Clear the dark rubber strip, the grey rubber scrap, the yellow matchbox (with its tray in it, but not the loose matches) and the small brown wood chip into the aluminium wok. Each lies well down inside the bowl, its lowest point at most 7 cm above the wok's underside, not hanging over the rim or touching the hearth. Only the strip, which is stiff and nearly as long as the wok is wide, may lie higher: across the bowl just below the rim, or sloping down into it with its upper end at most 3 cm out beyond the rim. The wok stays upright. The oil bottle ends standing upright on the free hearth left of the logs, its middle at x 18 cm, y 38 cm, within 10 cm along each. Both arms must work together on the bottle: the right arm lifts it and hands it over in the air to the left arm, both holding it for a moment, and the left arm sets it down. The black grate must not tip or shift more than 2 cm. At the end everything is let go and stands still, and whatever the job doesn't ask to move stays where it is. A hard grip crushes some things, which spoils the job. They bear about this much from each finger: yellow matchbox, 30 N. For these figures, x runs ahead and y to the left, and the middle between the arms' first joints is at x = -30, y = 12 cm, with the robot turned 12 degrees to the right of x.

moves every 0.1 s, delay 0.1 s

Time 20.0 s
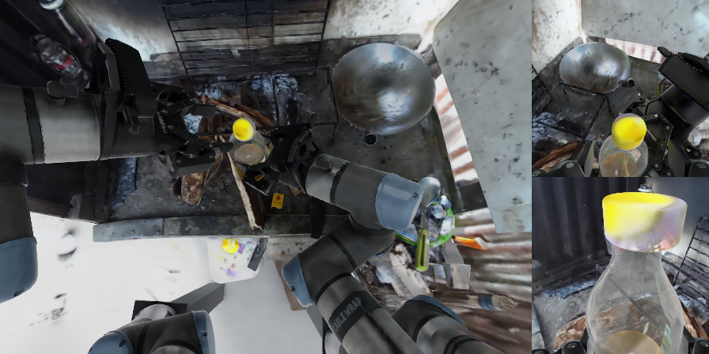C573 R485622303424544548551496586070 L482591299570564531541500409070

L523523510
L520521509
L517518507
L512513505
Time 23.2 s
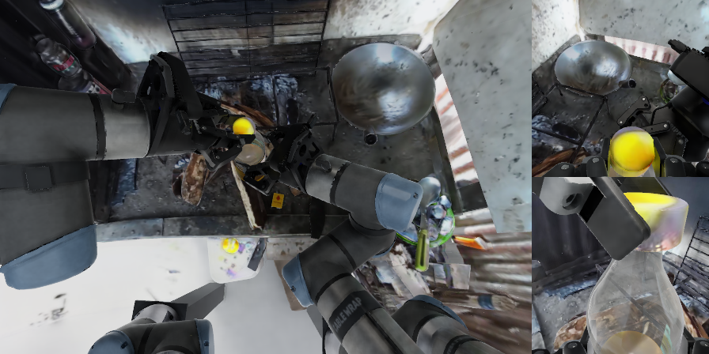C573 R485622303424544548552496586069 L490599303570564531541500409039

R500499500500500500519
R505499497500500500519
R510500494499500500506
R524501485
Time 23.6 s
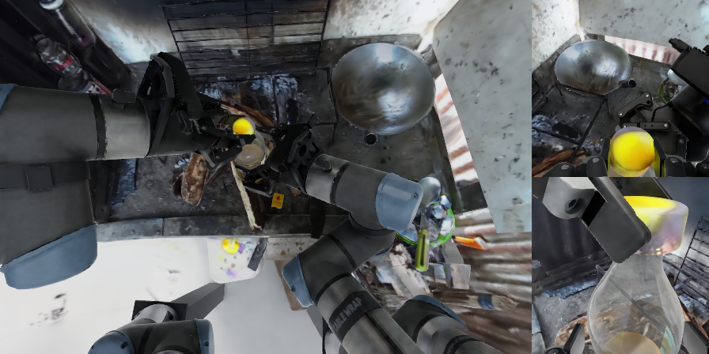C573 R485622303424544548551496586088 L490599303570564531541500409039

R538502477
R547508474499502500467 L495499500500499500490
R552512473498503500467 L489499499500497500490
R547518479491513501467 L473499499500494500490
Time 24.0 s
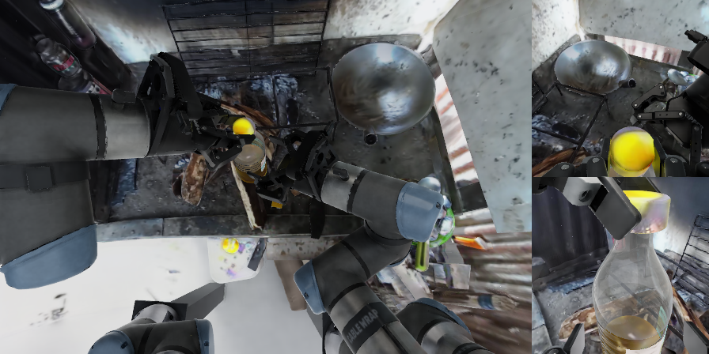C573 R492622299424544548552496586088 L489599303570564531541500409039

R540521486485522502490 L459499498500491500490
R533526494479531503475 L438499497500487500490
R528530500475537504489 L422500496500484500490
R525533504473541504500 L409500496500481500490
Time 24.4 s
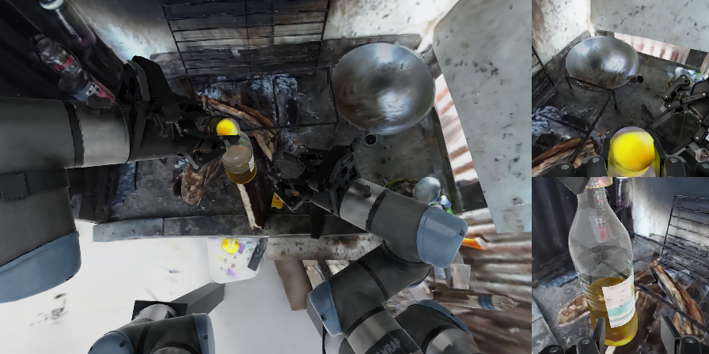C573 R502627295431548554564506577054 L480599302568564536547500412039

R523536506471542504500 L402500495500480500490
R522538508471543504500 L398500494500479500490
R521539508471544504500 L396500494500478500490
R521538508471544504500 L395500494500478500490
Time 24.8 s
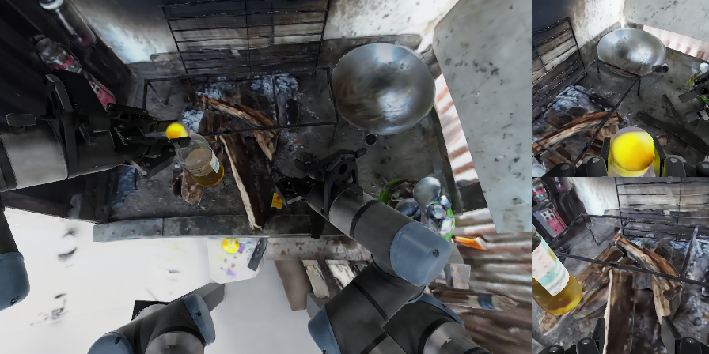C573 R507635297449560562585523547054 L457599301561565546561500420039

R520537508471544504500 L394500494500478500490
R519536507471544504500 L394502494500477500490
R517535507471544503500 L394503494501477500490
R516537506470544503500 L403515494501476500490
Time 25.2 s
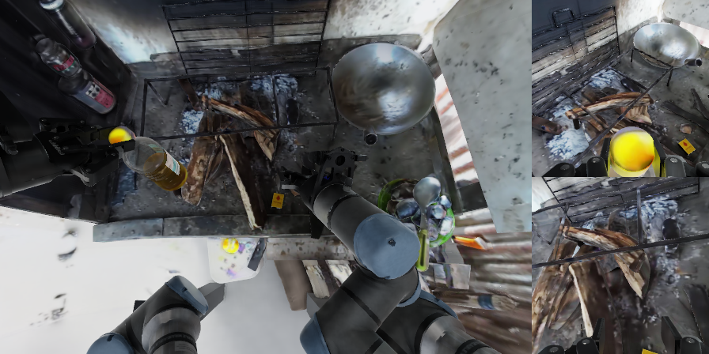C573 R512644299469574560594534507054 L432600300551565556574500433039

R516537505470544503500 L411526494501476500490
R515540505470544503500 L428543495500476500490
R515543504470545503500 L442558496500476500490
R513545503470545503500 L460567498500478500490
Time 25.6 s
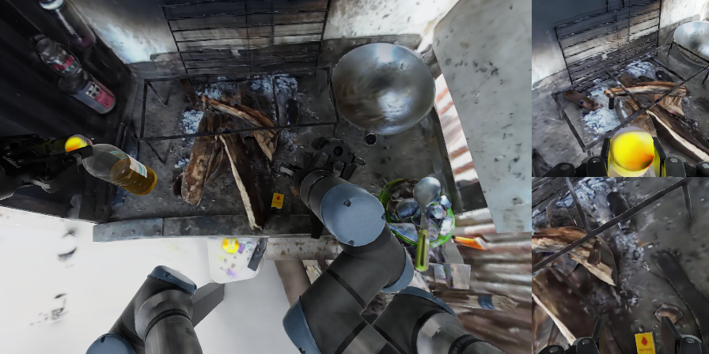C573 R515653300487587547588532464054 L410605299539564566586500449039

R512545502470545503500 L474573499500479500490
R510545501470545504500 L485569499500482500490
R508544500470544504500 L492564499500485500490
R506543499472542504500 L496552499500489500490
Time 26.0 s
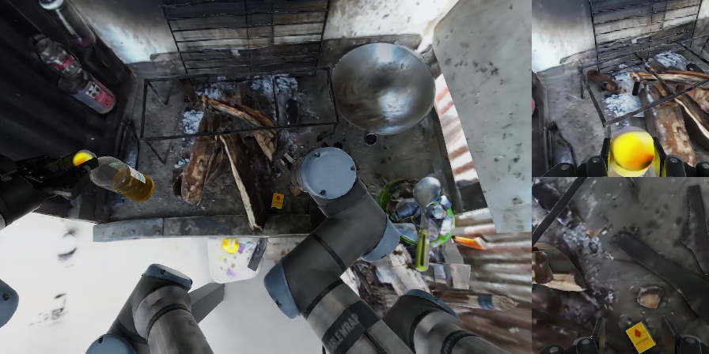C573 R518663301498596526567521428054 L402622298527565571594500465039

R505542499473540503500 L498542500500492500490
R504550499480530502500 L500534500500495500490
R504559500486520501500 L500529500
R503560500492512500500 L501524500
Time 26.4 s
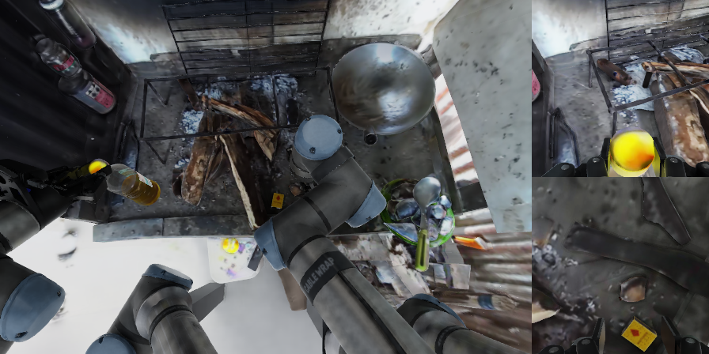C573 R519674301500600505540505408054 L402633298522565573596500472039

R502559500496506500500 L500520500
R503549499498503500500 L500514500
R502538499 L500509500
R502525499 L500505500
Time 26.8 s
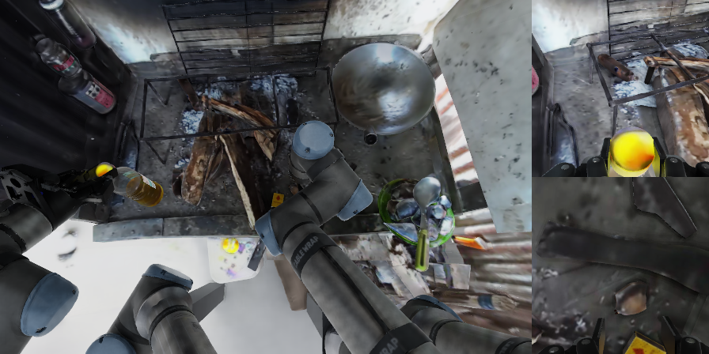C573 R519687301500600501533501406054 L402638298521564574596500473039

R502515499 L500503500
R502509498
R502505498
R502503499
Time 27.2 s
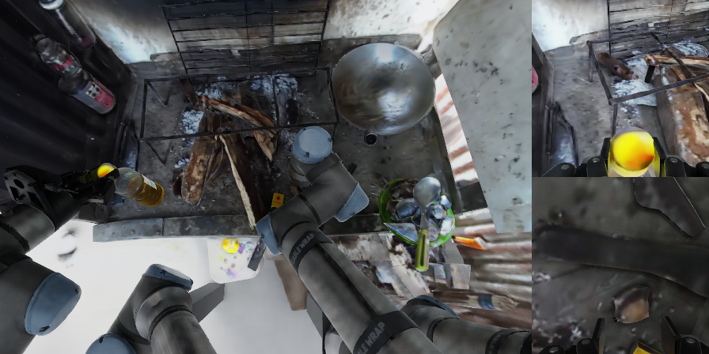C573 R519692301500600500533501405054 L402639298521565574596500473039

R501501499
hold
hold
hold
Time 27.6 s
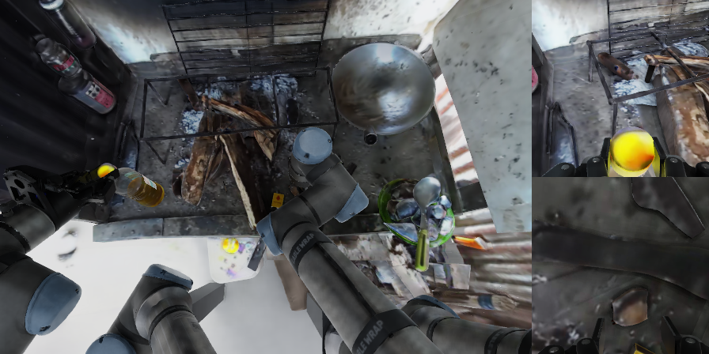C573 R520692301500600500532500405054 L402639298521565574596500473039

R500504500 L500499500500500500540
R501508501 L500499500500500500540
R501517501 L500499500500500500540
R501525502 L500500500500500500540
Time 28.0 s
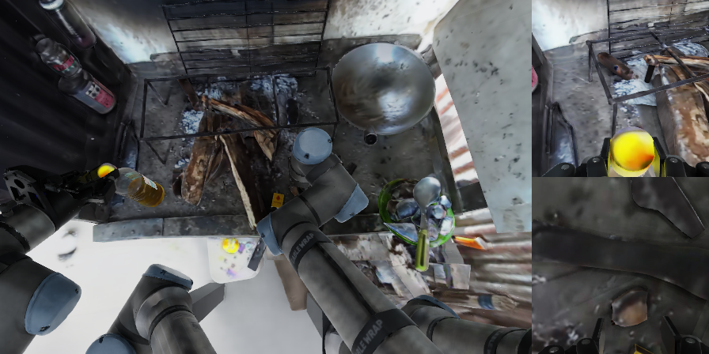C573 R520693301500600500532500405054 L402639298521565573596500473041

R501526501 L500500500500500500540
R501526501 L500501500500500500528
R501522501 L500496499499500501513
R500518501 L500491498497499501509
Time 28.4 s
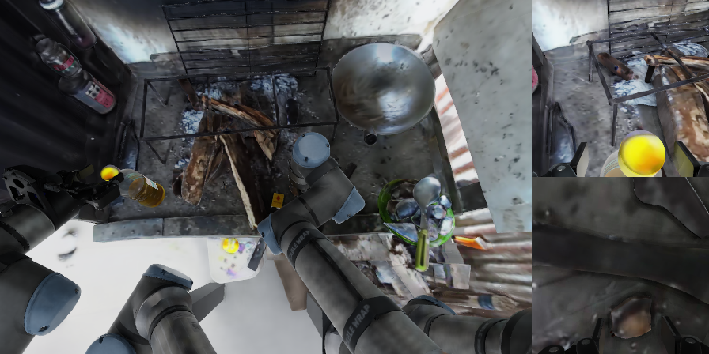C573 R520699301500600500532500405054 L402639298521565573596500473081

R500512501 L498477496493497502505
R500508500 L497464495489495502500
R500504500 L494446495483492503500
R500502500 L491433496479490504500
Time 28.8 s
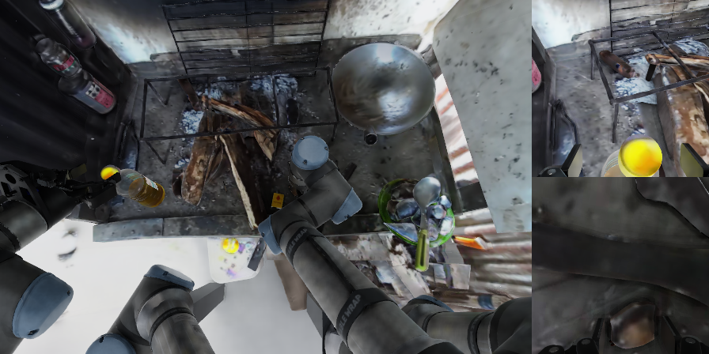C573 R520702301500600500532500405054 L401634298519568571597500475088

L489429499477489505500
L487428501478489505500
L488436503480491505500
L488444504483492504500
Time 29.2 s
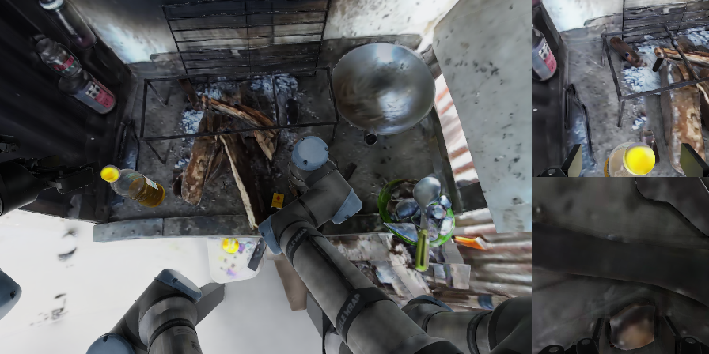C573 R520703301500600500532500405054 L399618297511581558599499483088

L491458503487494503500
L493469503490495502500
L496481502494497501500
L497489501496498501500
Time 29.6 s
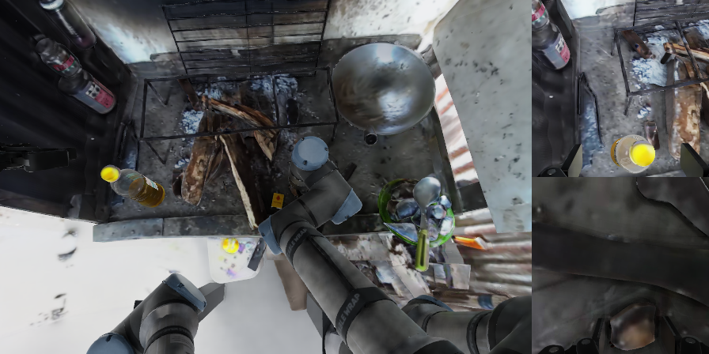C573 R520703301500600500532500405054 L397607298505587549599500489088

L498495500
L499498500
hold
hold
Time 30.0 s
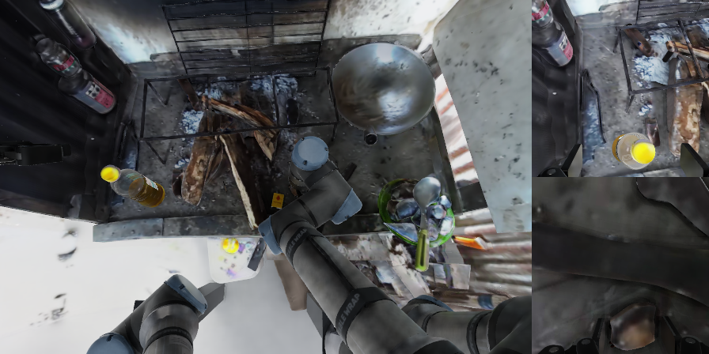C573 R520703301500600500532500405054 L396605298504588547599500490088

hold
hold
hold
R500500500500500500460
R500500500500500500460
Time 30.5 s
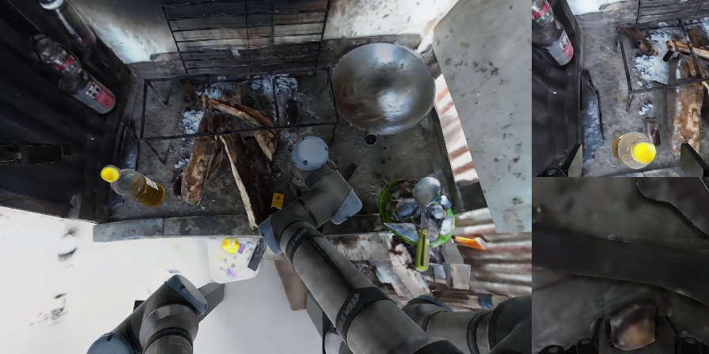C573 R520703301500600500532500405054 L396605298504589546600501490088

R500500500500500500460
hold
R500500500500500500460
R500500500500500500460
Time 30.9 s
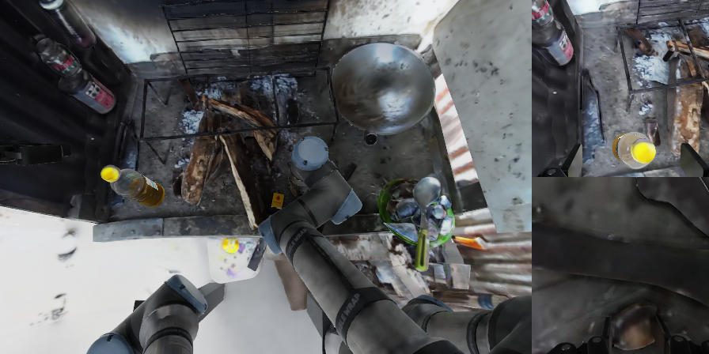C573 R520703301500600500532500405041 L396605298504589546600501490088

R500500500500500500460
R500494500500500500460
R500488500
R500472501
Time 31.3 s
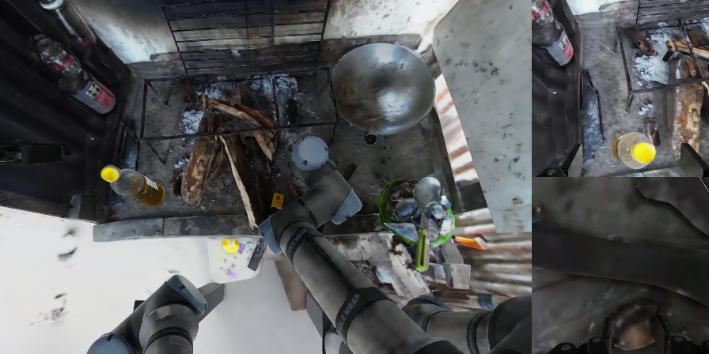C573 R520703301500600500532500405041 L396605298504589546599500490088

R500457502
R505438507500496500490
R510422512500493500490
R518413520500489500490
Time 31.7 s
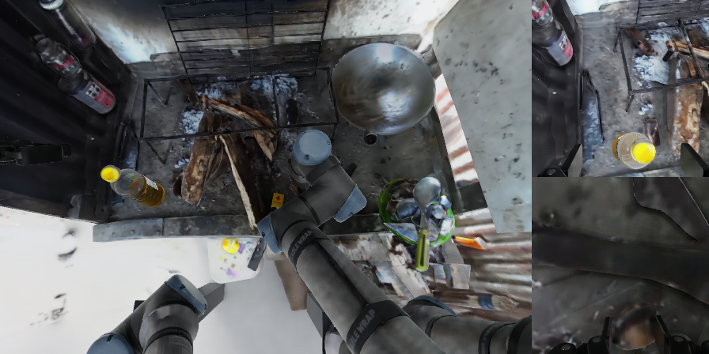C573 R520694302500600500533500406041 L396605298504589546599500490088

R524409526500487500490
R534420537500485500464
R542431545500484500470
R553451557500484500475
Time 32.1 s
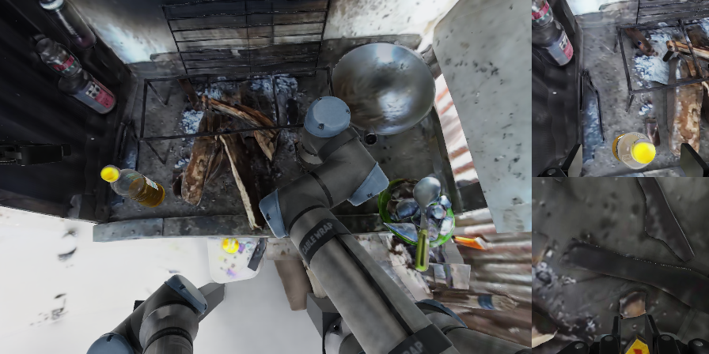C573 R526674308500600499543499410023 L396605298504589546599500490088

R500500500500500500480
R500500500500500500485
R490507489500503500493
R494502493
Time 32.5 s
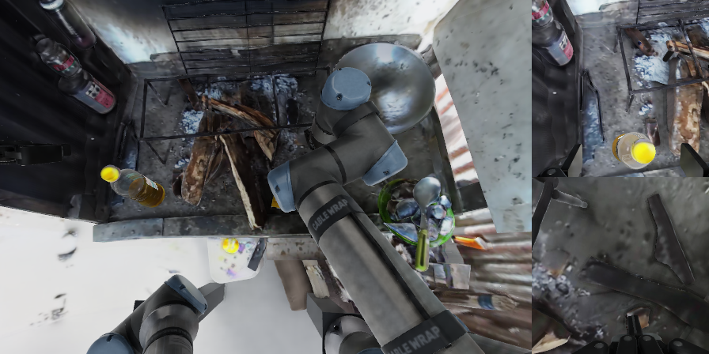C573 R531668314500600499548499412000 L396605298504589546599500490088

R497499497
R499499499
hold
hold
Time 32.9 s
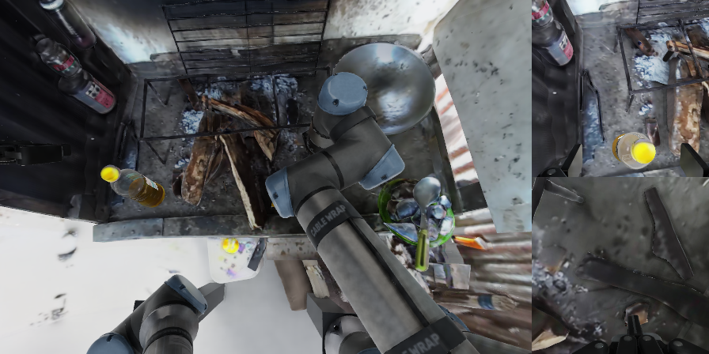C573 R530668312500600499547499412000 L396605298504589546599500490088

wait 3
R498504498500501500540
R496509495500502500540
R490523489500505500540
R485535483500508500540
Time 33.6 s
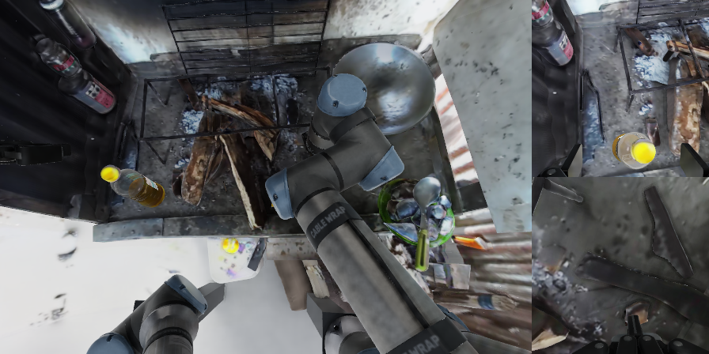C573 R529669312500600500546500411004 L396605298504589546599500490088

R480548478500511500540
R478557475500513500532
R480557478500510500518
R484554481500507500515
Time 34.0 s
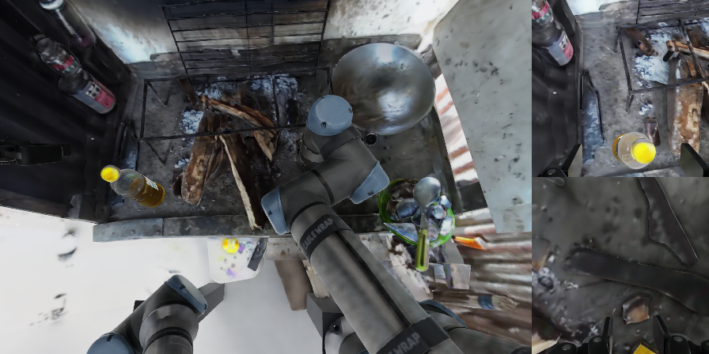C573 R525679307500600500539500408042 L396605298504589546599500490088

R489544486500504500511
R493534490
R496522494
R498514497
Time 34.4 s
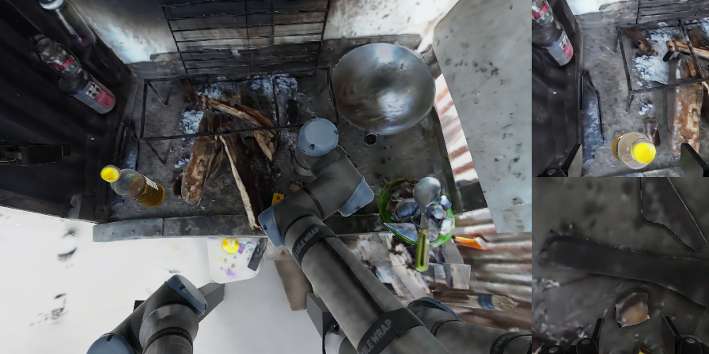C573 R522689304500600500535500406054 L396605298504589546599500490088

R499508498
R500505499
R500503499
hold
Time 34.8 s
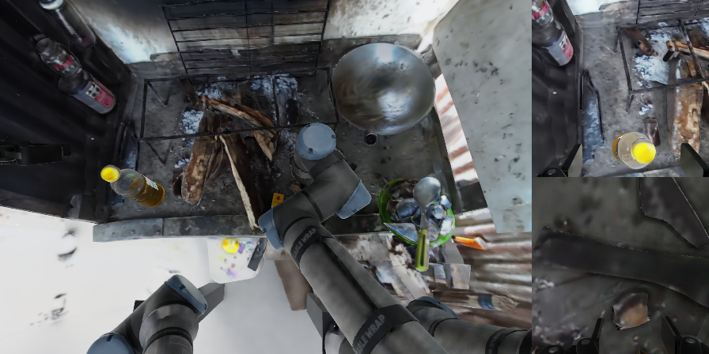C573 R521692303500600500535500406055 L396605298504589546599500490088

hold
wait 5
R500504500
R500509500500499500500
R500519500
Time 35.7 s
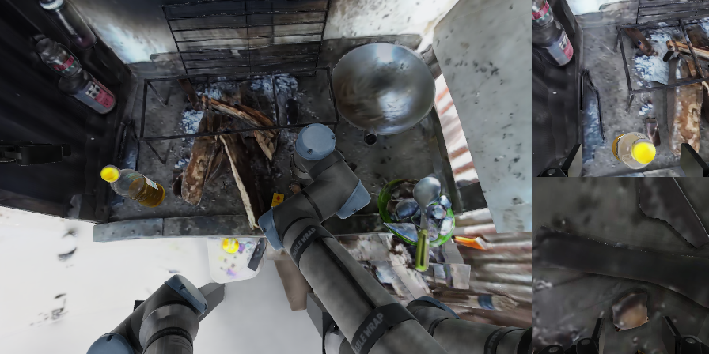C573 R521693303500600500535500406055 L396605298504589546599500490088

R499527500500498500500
R499528500
R500527500
R500522500
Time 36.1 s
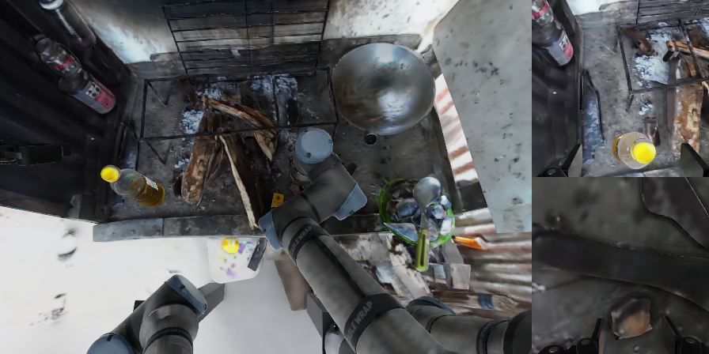C573 R521698303500600500536500407055 L396605298504589546599500490088

R500519500
R500513500
R500508500
R500504500
